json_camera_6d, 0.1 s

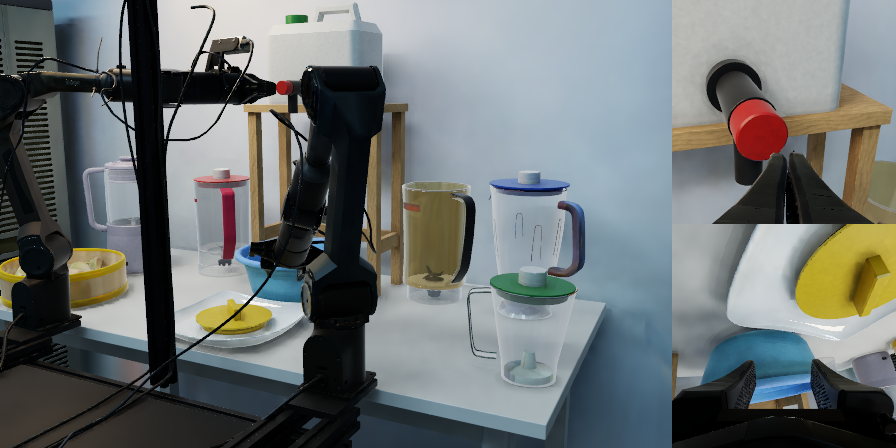R -95 88 1268, -19 51 84, -98 -14 -14, 48. L -129 -261 1318, 74 -13 66, 67 13 -73, 0. Camera 421, -1 -98 -18
{"right": {"position": [-0.095, 0.088, 1.268], "rotation": [-0.045, 0.847, -0.529, -0.980, -0.140, -0.141], "gripper": 0.048}, "left": {"position": [-0.129, -0.261, 1.318], "rotation": [-0.005, -0.983, -0.184, 0.674, 0.132, -0.727], "gripper": 0.000}}

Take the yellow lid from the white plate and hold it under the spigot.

{"right": {"position": [-0.128, 0.100, 1.256], "rotation": [0.053, 0.873, -0.485, -0.972, -0.066, -0.226], "gripper": 0.049}, "left": {"position": [-0.129, -0.261, 1.318], "rotation": [-0.007, -0.983, -0.183, 0.674, 0.131, -0.727], "gripper": 0.000}}
